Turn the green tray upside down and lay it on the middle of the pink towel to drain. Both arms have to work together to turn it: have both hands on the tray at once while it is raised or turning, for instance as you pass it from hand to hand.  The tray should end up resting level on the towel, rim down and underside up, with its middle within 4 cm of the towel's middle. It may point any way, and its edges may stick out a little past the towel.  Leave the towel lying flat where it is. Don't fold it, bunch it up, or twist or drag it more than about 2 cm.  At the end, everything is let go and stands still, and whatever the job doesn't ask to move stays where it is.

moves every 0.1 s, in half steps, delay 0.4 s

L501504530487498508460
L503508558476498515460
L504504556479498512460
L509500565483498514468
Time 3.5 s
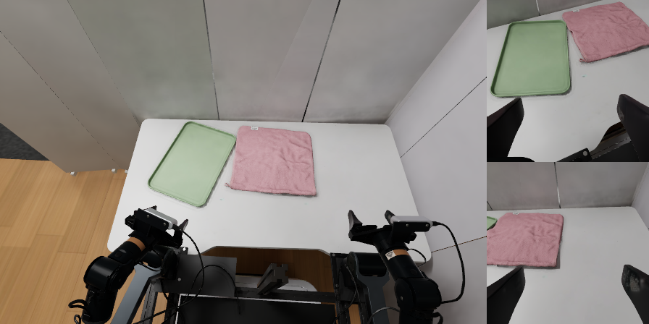C560 R584672310496545589600504502100 L445678309532560573592500460100

L515500575482498516481
L516500569483498514494
L520504572486498516500
L527510575484496518500
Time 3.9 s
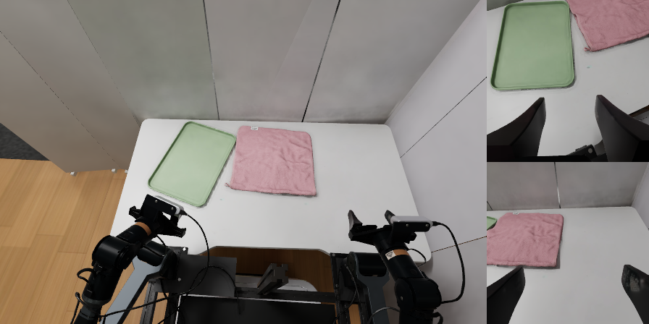C560 R584672310496545589600504502100 L445682315527572564592501460047

L529510575486496518500
L533514575488494517500
L537520576486494518500
L539524578486494518500
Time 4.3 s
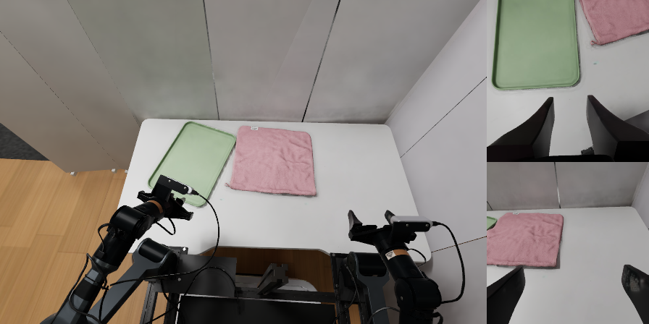C560 R584672310496545589600504502100 L447685325518582553592505460035

L541530576488496517500
L543534574490496517500
L542536572490494517500
L544538571492494517500
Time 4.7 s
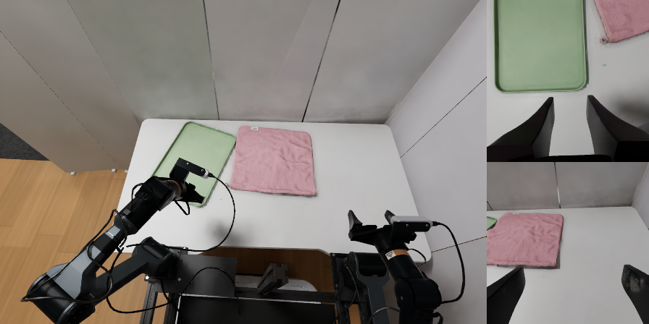C560 R584672310496545589600504502100 L452689336506590544592512462035

L544542569492494517500
L544546565492496517500
L541550562494496517500
L541552560494496519500
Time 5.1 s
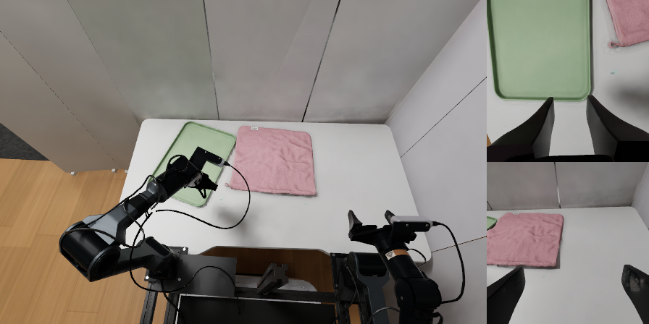C560 R584672310496545589600504502100 L458697347493594534591520463035

L539552556494494519500
L538554554494494519500
L534556550494494519500
L531554547496494519500
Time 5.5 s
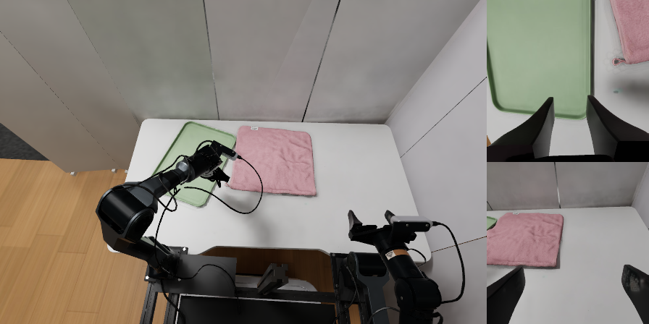C560 R584672310496545589600504502100 L464706357483594528589527463035

L522538534498496514500
L517530526499496512500
L515528522501496510500
L514526521501496510500
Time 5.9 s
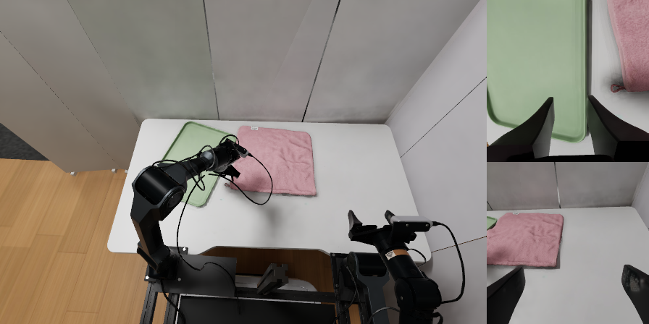C560 R584672310496545589600504502100 L471716366473593524586535464035

L512524519501496508500
L512518515501498508500
L510514513501498506500
L507510511
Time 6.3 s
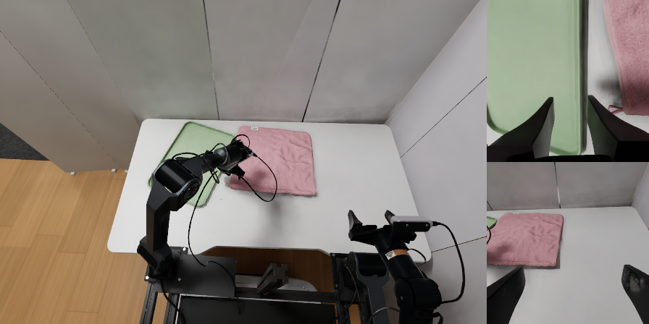C560 R584672310496545589600504502100 L473723371466592522585540464035

L507510511501498506500
L507510511501498506500
L507510509501498506500
L505504507
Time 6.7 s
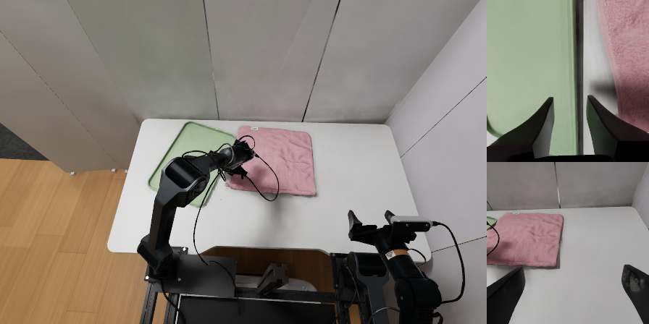C560 R584672310496545589600504502100 L475727373463591521583542465035

L502500504
L502498504
L502496502
L502496502
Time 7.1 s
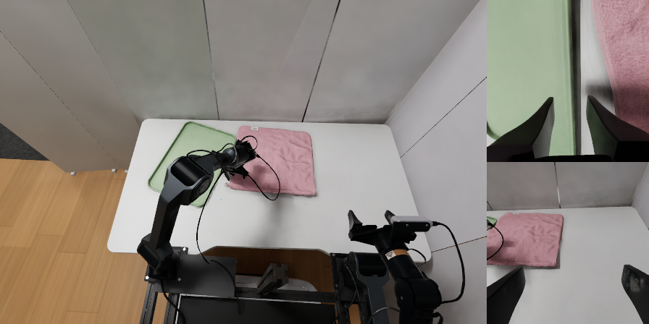C560 R584672310496545589600504502100 L476729374461590521583544465035

L502496502
L502496502
L502496502
hold
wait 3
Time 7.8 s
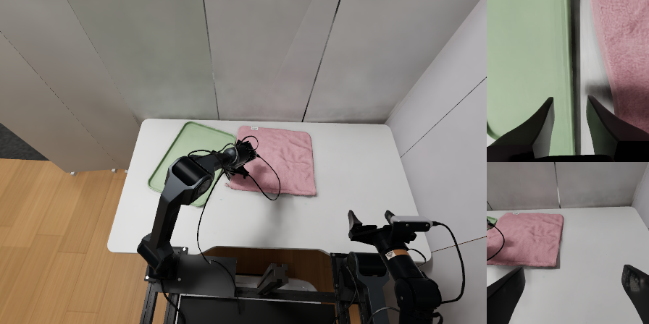C560 R584672310496545589600504502100 L476729374461590521583544465035

hold
L491516511
L480534522
L477544525
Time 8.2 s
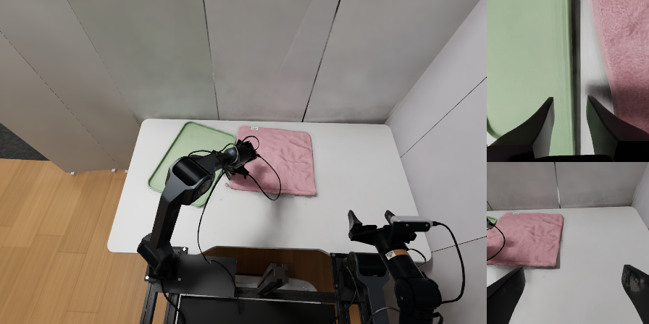C560 R584672310496545589600504502100 L476729374460589521582545465035

L477548525
L478546521
L480546516
L489538505500500498481
L496536498498500498481
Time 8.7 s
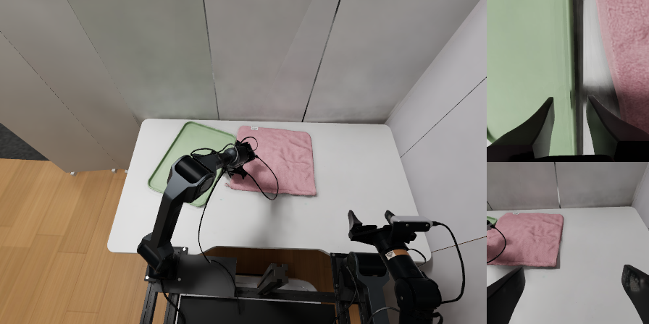C560 R584672310496545589600504502100 L474733377459589521582546465035

L497536494498500498475
L497532492496500498483
L495528493496500500494
L493528493496500500494
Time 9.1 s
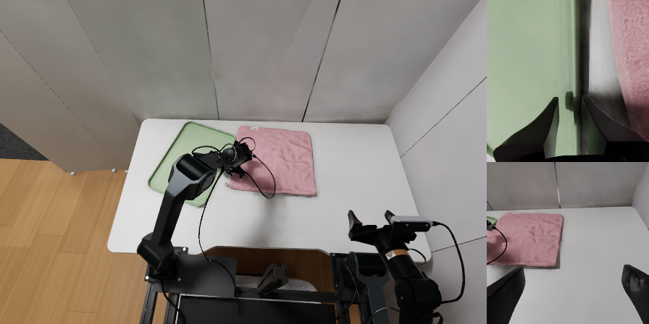C560 R584672310496545589600504502100 L473737379460589523582546466021

L497506490496500500494
L499484488
L497488490
L499490490
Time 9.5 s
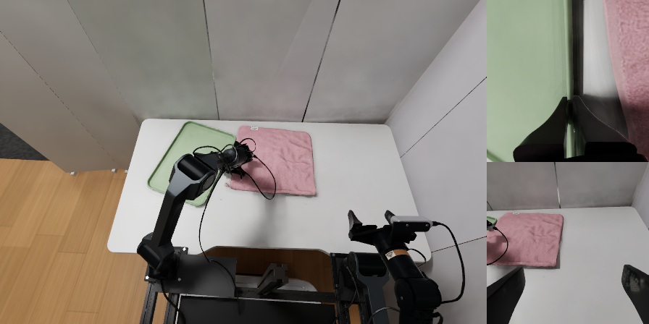C560 R584672310496545589600504502100 L473738379460589523582546466007

L499492492
L499492492
L499492492
L499492492
L499492492
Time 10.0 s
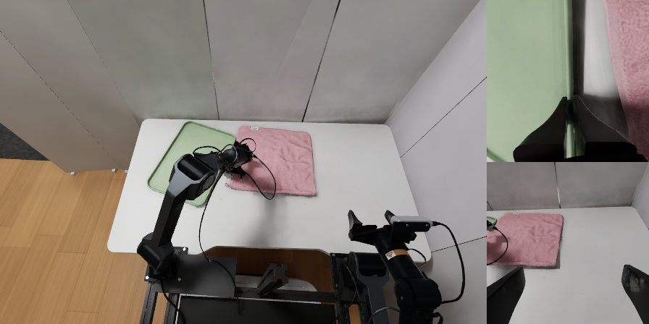C560 R584672310496545589600504502100 L473737379460588523582546466007

L499492492
L499494494
L499498494
L498502496
L498502496
L500502496
L498502496
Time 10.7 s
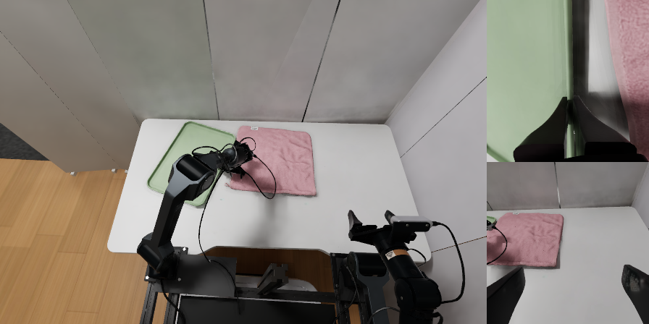C560 R584672310496545589600504502100 L473736379460589523582546466007

L498502496
L498502496
L498502496
L498504496
L498504498
L493482489495490491494
L486462479492480481494
L481442474489470473494
L476436468488464469494
L478430468492460467494
L480428470496460464494
L485424478500460464494
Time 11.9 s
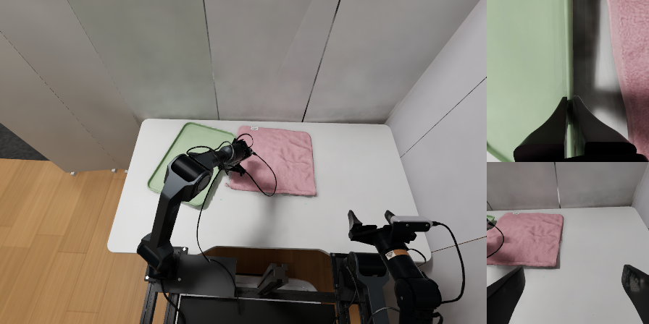C560 R584672310496545589600504502100 L473731377465592519586540467007

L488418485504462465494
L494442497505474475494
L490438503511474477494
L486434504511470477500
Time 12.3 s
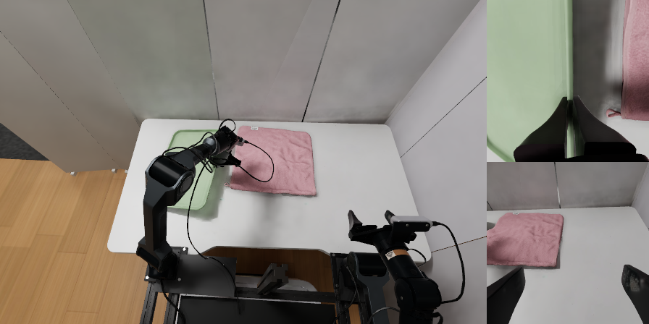C560 R584672310496545589600504502100 L470719372479597509596522483006

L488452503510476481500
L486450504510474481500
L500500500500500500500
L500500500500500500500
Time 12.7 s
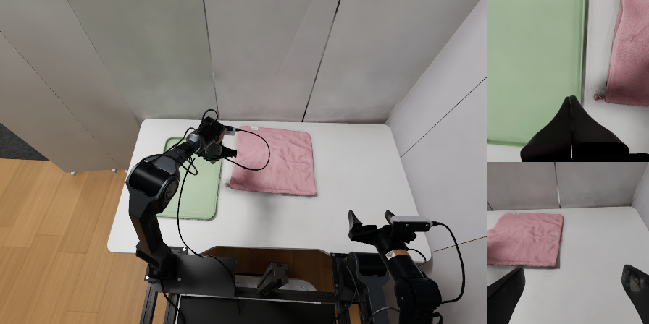C560 R584672310496545589600504502100 L469707371493599510600507498000

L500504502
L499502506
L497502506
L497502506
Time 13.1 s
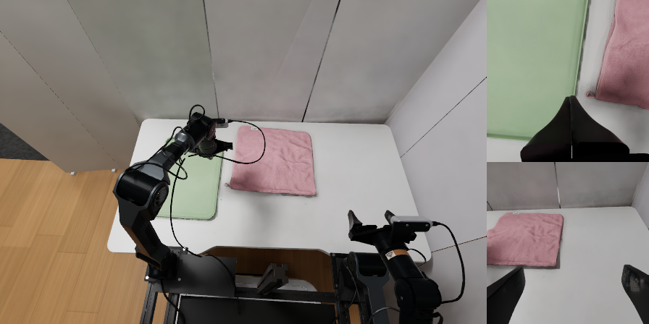C560 R584672310496545589600504502100 L468700371500599513600500507000

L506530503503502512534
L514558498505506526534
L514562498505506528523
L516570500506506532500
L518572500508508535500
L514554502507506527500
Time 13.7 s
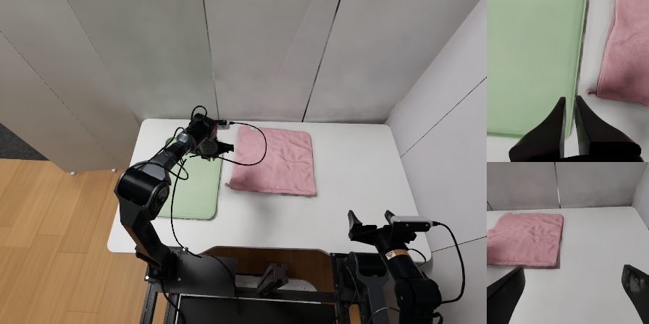C560 R584672310496545589600504502100 L468702369497599512600503505020

L512552501507506525500
L510550501509506523500
L510552499509506523500
L508548499508506519500
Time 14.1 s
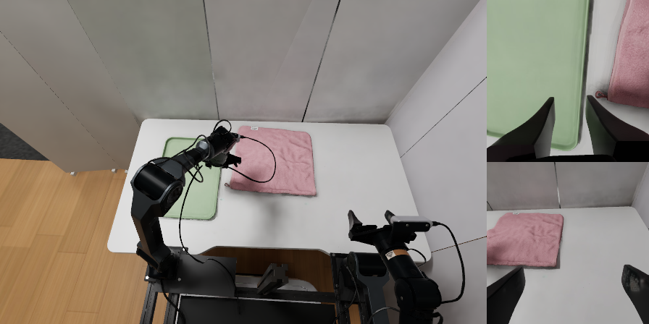C560 R584672310496545589600504502100 L471712366479597513598521499033

L508540501506504517500
L508532501506504515500
L508528501506502513500
L504522502506502513500
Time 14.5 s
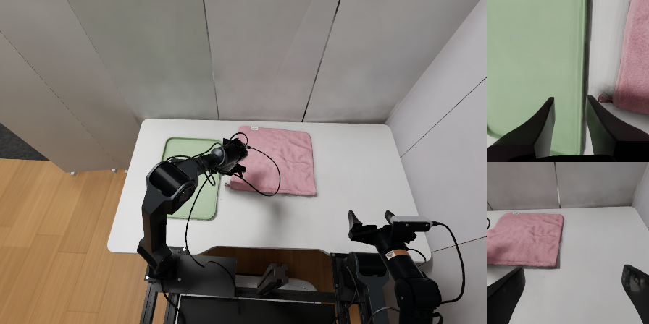C560 R584672310496545589600504502100 L473719364467593516594534496033

L504520502506502513500
L504518502506502513500
L504518502506502513500
L505514506505500509500
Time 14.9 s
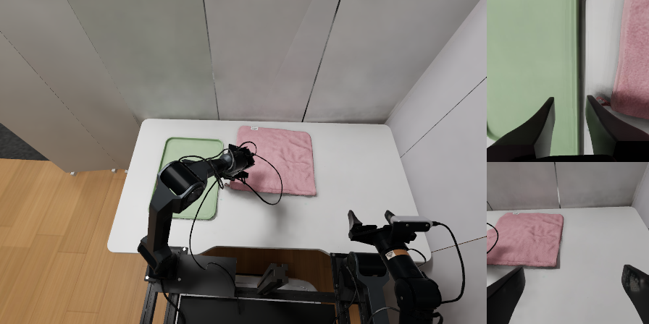C560 R584672310496545589600504502100 L474724363461590518591541494033

L503508510506500503500
L503504512
L503504512
L503504510
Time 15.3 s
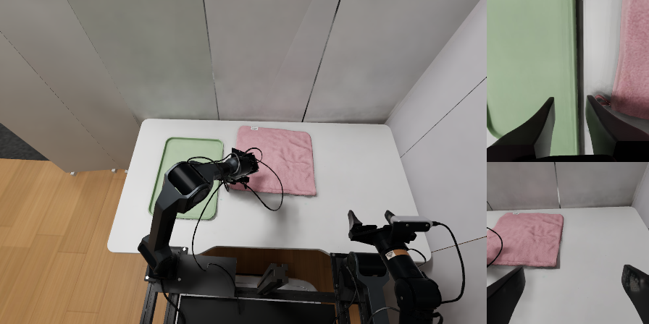C560 R584672310496545589600504502100 L474727361455587519588547492033

L503504510
L503504510
L503504508
L503506508
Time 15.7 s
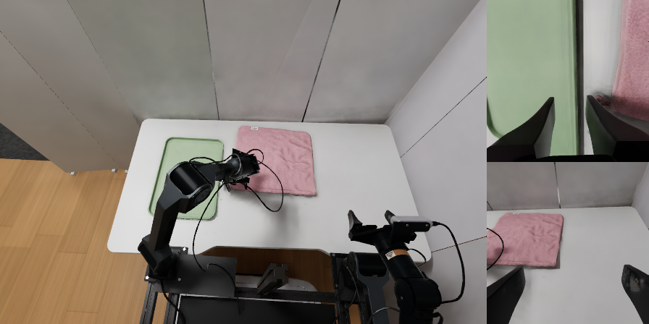C560 R584672310496545589600504502100 L474727361454586520587548493033

L503506508
L503504508
L503506508
L503506508
L505506506
L503506508
L492524515498498500500
L484538520494496501500
L484540522494496501500
L484538522494496499500
L488534517494496497500
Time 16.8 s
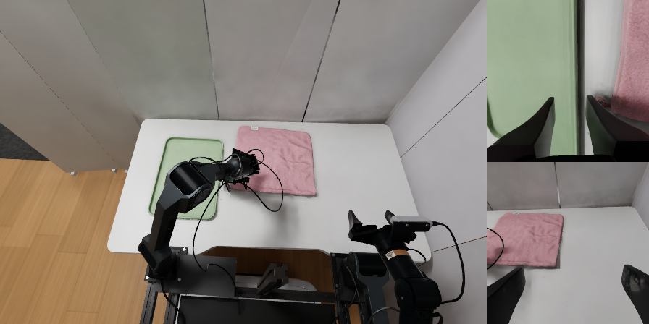C560 R584672310496545589600504502100 L474727362453586520587549493033

L492532515494496497500
L497526512496496496500
L499524510
L499522510
